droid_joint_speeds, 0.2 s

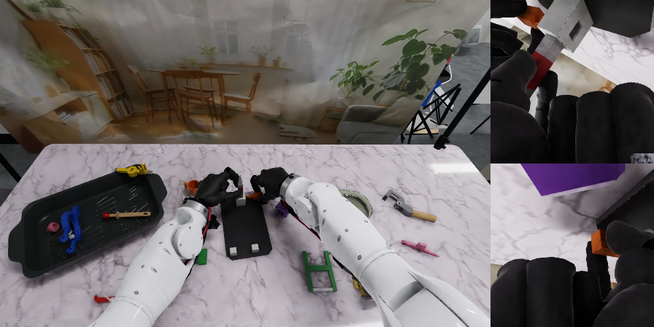R joints -56 -76 49 -49 -63 -14 3, 587 -53 30, -9 51 -85, -99 -16 1, 13, tips -12 -137 183, 2 -159 189, -24 -135 99, -2 -129 88, 10 -129 84. L joints 70 -91 -74 -49 55 -17 16, 578 2 79, 20 -95 -24, 98 21 -2, 12, tips -8 146 194, 3 158 182, -23 135 90, -9 132 79, 7 126 76. Camera 96 -11 705, 68 0 -73, 0 -100 1

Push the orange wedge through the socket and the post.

[0.00, -0.04, -0.01, -0.01, -0.01, 0.05, 0.01, 1.00, 0.000, 0.000, 0.000, 0.000, 0.000, 0.000, 0.000, 0.000, 0.000, 0.000, 0.000, 0.000, 0.000, 0.000, 0.000, 0.00, 0.00, 0.00, 0.00, 0.00, 0.00, 0.00, 1.00, 0.000, 0.000, 0.000, 0.000, 0.000, 0.000, 0.000, 0.000, 0.000, 0.000, 0.000, 0.000, 0.000, 0.000, 0.000]
